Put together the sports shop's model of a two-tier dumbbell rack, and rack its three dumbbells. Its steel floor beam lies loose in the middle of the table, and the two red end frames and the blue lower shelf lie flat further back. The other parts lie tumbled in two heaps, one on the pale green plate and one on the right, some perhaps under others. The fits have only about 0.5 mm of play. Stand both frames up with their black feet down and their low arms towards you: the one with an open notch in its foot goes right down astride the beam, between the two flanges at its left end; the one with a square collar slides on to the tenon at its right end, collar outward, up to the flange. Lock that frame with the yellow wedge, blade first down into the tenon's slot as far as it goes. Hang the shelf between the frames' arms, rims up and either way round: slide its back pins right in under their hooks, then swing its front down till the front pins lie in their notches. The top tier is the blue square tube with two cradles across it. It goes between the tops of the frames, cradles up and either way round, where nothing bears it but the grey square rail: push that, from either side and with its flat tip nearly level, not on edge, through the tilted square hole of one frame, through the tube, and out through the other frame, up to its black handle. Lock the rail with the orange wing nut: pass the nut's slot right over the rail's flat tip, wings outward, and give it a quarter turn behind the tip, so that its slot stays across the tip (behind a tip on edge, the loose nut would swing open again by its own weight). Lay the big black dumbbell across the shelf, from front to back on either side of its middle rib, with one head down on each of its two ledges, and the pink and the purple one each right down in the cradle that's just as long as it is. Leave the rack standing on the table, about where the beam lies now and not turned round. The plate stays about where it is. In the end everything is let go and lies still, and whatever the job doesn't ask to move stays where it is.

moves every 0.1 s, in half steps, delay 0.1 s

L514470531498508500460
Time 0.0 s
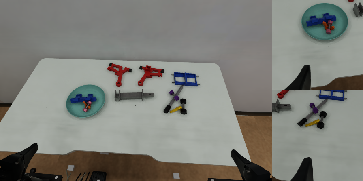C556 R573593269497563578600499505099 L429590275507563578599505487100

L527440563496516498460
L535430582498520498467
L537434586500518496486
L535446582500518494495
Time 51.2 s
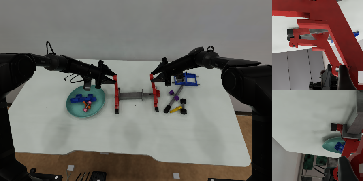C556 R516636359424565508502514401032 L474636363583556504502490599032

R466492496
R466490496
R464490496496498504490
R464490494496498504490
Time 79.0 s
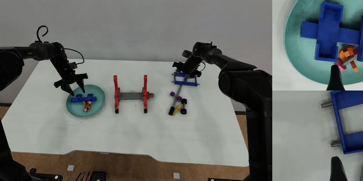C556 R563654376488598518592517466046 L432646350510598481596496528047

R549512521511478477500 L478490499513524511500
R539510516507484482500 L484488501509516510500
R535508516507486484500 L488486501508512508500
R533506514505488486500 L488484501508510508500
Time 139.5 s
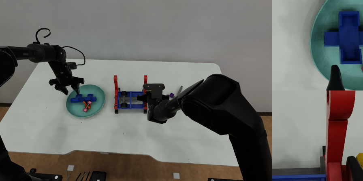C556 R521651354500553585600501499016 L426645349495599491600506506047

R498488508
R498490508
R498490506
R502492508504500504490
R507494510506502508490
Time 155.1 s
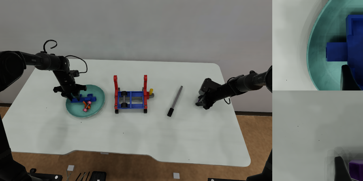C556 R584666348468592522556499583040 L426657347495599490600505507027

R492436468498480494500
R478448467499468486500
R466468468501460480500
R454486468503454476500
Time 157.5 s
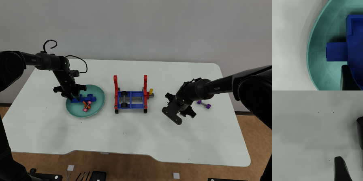C556 R545655331511596525426491567040 L426657347495599490600505507027

R483498487503476484500
R487498489501482488500
R487498489501484488500
R487500491501484490500
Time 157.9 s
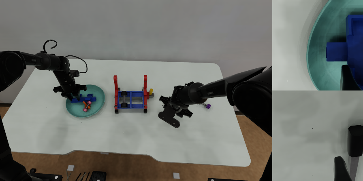C556 R541654330513595529417494556040 L426657347495599490600505507027

R487500491503484490500
R492500492501486490500
R497502490502490492500
R501502490500496492500
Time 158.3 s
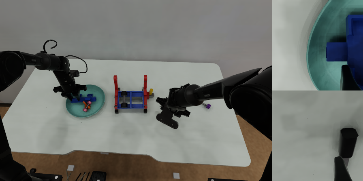C556 R538654330513594532413496549040 L426657347495599490600505507027

R506504492498498494500
R506504492
R506504492
R506504492
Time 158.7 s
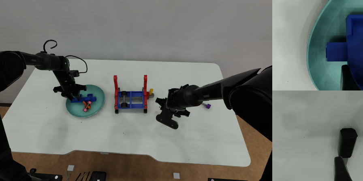C556 R538654330514593533412496548040 L426657347495599490600505507027

R504504492
R504504494
R502502496
R502502496
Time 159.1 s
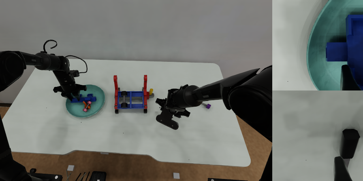C556 R538654329515593532412498548040 L426657347495599490600505507027

hold
hold
hold
hold
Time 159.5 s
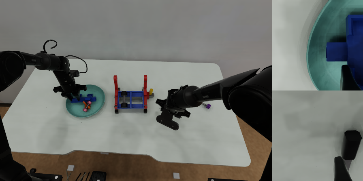C556 R539654329516594532412498548040 L426657347495599490600505507027

hold
R502518508
R505532512
R505538518
R501530522
R499522526506502504500
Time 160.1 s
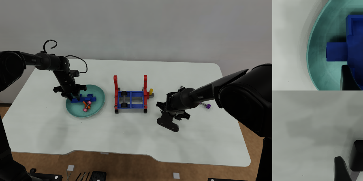C556 R540660328518594530412502547040 L426657347495599490600505507027

R497518524506502504500
R499514522504502504500
R497514520
R499512518
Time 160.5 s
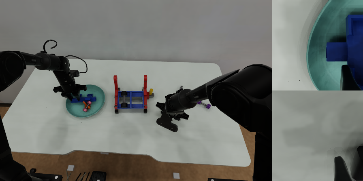C556 R540663330518593531412501548040 L426657347495599490600505507027

R497514518
R497508518
R497504516
R497498514
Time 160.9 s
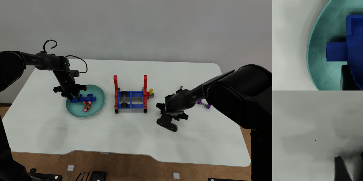C556 R541666331518593531412501548040 L426657347495599490600505507027

R495496512
R495498512
R495496512
R497498510
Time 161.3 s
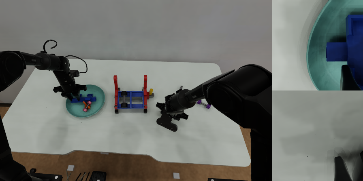C556 R541666331517593531412500548040 L426657347495599490600505507027

R498498506
hold
hold
R500500500500500500460
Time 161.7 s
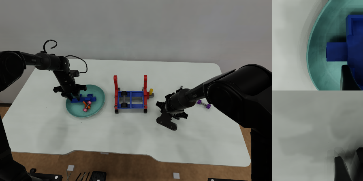C556 R540666332516593532412499548040 L426657347495599490600505507027

R500500500500500500460
R500500500500500500474
R500500500500500500481
R500500500500500500481
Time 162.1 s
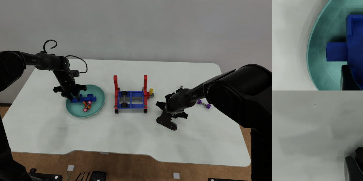C556 R540666332516593532412499548020 L426657347495599490600505507027

R500500500500500500481
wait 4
R504472498500502500490 L502470504
R510446495500506500490 L506440506502500500490
R510440503504516504490 L518416507508500502490
R513446513506528506490 L532402508514500501490
R515460515506530508490 L538410508514502503490
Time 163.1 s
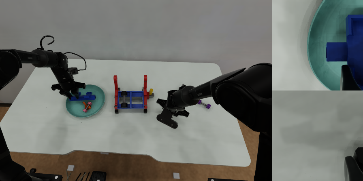C556 R541660333516593532414497552020 L427650347495600491600505507027

R513466519508532508490 L544418504516502503490
R509466524511534509490 L548422505518502503490
R507466526511536511490 L551422509522502503490
R509468526511536511490 L557420511524502503490
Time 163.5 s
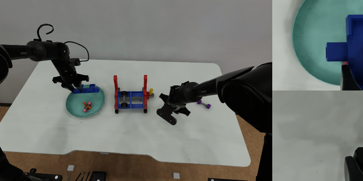C556 R543657335517593532424492564020 L434638349495600501600505507027

R511468521509536512490 L559422509526500503490
R511470519509536512490 L558424507524500503490
R511470519509536512490 L563428509528500504490
R511470519509536512490 L567430512530500504490
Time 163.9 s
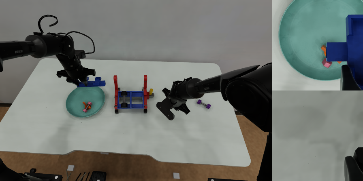C556 R545654339517593532438485577020 L444627349493599512600506507027

R511470517509534512490 L569430512532500502490
R511470517509534512490 L573436514534500502490
R511470517509536512490 L577442516536500502490
R511472517509536512490 L577448518536500502490
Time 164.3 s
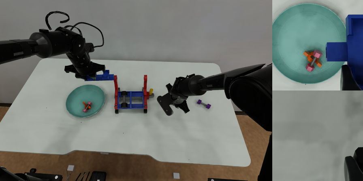C556 R547652341518593532453479586020 L456618350491596527599507507027

R511472517509536512490 L581460518538500500490
R511470517507536514490 L585470517540500500490
R511470515507534512490 L579476518536500500490
R511470515507534512490 L583486516536502498490
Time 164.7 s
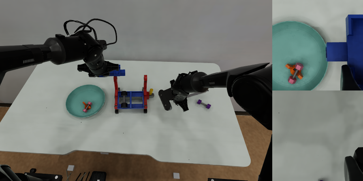C556 R549650343518593532470474592020 L469613352490589543599508508027

R509472514507534512490 L585494513534504496490
R509472514509534514490 L589498511534506496490
R511470515509540516490 L589512509534506494490
R511468517509544518490 L583522508532506494490
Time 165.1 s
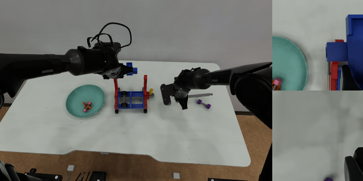C556 R552648345519593531489471595020 L482614353491581558600506507027

R509472516507534512490 L558518505522504497490
R509472514507536514490 L532516506514502497490
R511470513507540516490 L512516507508500498490
R513468515509546518490 L506510506
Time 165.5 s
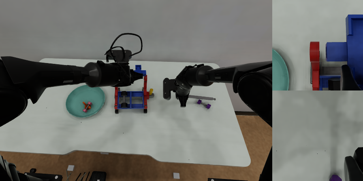C556 R554646347518594530509468594020 L490618353492575566600504506027

R513466517509548520490 L506502504
R511468517509548520490 L504494504
R511468515507550520490 L504492506
R511468515507550520490 L504492506
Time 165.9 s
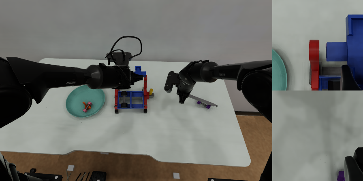C556 R557644348517594528535468588020 L490620353492574566600504507027

R511468513507550522490 L504490504
R509468514507550522490 L504492504
R509470514507548520490 L504494502
R505472512505534516490 L504494502
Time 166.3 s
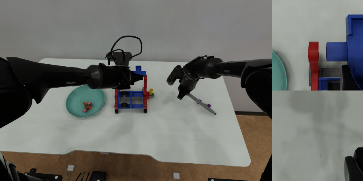C556 R560642349516596525561471574020 L490620354493574567600504507027

R505474510505534516490 L502496502
R507476510505538518490 L502496500
R507476514505544518490 L504496500
R507476516505546520490 L502496500
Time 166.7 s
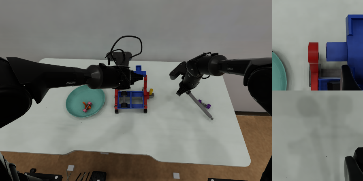C556 R562641350513596524576475560020 L490620354493574567600504507027

R505480512505532514490 L502496500
R500486506502518508490
R498488502502508504490
R496488502
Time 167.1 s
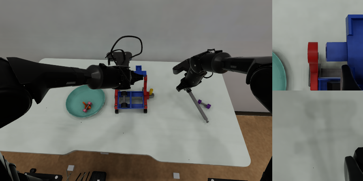C556 R563640351511597523586479547020 L490620354493574567600504506027

R496490502
R496490502
R496490504
R498490504
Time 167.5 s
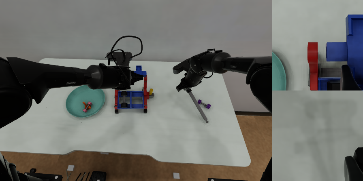C556 R563640351511597523586479546020 L490620354493574567600504506027

R498490502
R498492502
R500496502
hold
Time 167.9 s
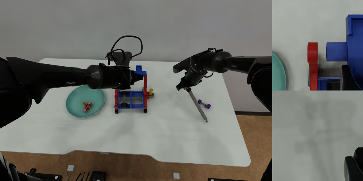C556 R563639351511597524587479545020 L490620354493574567600503506027

R502498502500514506490
R506494506499530512490
R510492507499542518490
R512494507499546520490
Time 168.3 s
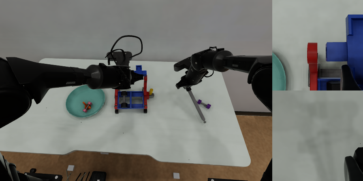C556 R563638351509597523591482537020 L490619354493573568600503506027

R512498505499546520490
R510498505497546520490
R510500507497546520490
R510500507497546520490
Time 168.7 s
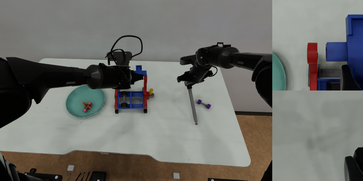C556 R565636352504598522599493512020 L490619354493573568600503506027

R510504505495546520490
R510506503493546520490
R510508503493546520490
R510510503493546520490
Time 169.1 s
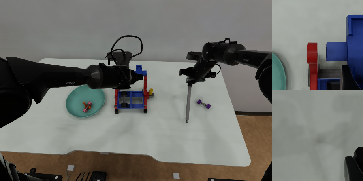C556 R566635353499598521599504486020 L490619354493573568600503506027

R508510504491546521490
R508510504491546523490
R508510504491546523490
R508510506491546523490
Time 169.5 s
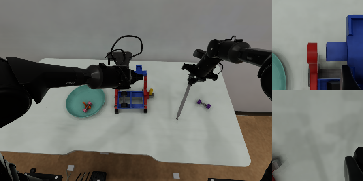C556 R567634353493598519591514461020 L490619354493573568600503506027

R506510506489546523490
R506510506489546523490
R506510504489544523490
R506510504489544523490
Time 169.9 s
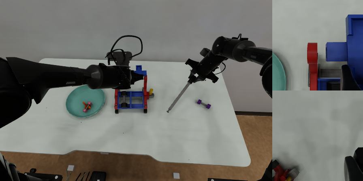C556 R567634354486597519576523439020 L490619354493573568600503506027

R506510506487544523490
R506510506487544525490
R506510506487544525490
R506510506485544525490
